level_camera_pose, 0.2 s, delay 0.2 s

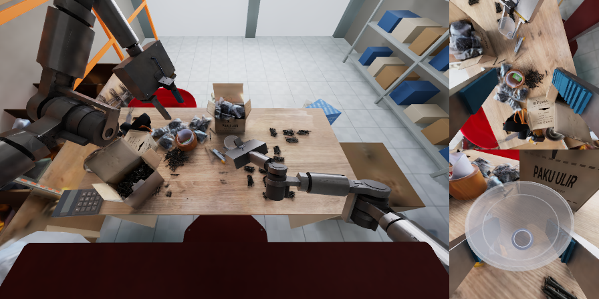R 32 584 393, -40 62 68, 87 0 50, 63. L -169 344 385, 29 95 -10, -34 0 -94, 74. Base. Head 0 57. Camera 634, 0 84 54, 100 0 0
R508646348460562568587500550063 L458586346529595490466500406074 B500500500 E500500

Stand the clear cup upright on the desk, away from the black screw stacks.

R508637348460561568586501550060 L458586346529595489466500406074
